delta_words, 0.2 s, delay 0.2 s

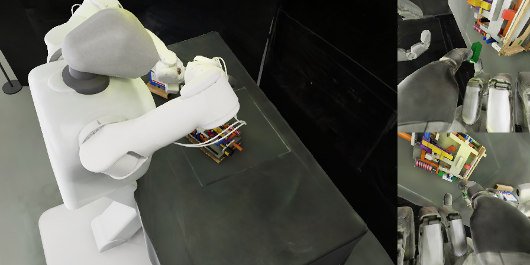R 72 1012 917, -3 99 -11, -86 -8 -50, 24, tips -48 -79 197, -45 -109 197, -27 -77 97, -8 -80 92, 11 -86 81. L 54 1080 989, 56 52 -64, 20 66 72, 11, tips -43 83 192, -45 103 191, -27 78 98, -5 79 94, 13 85 84. Camera 1223, 1 80 61, 100 -1 0

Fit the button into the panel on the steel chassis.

R tipaway 0 open 3t500499500i500501500r500500500 L left 41 down 2 near 9 tipnear 22 ccw 16 tipleft 1 close 11t500500500i500500500
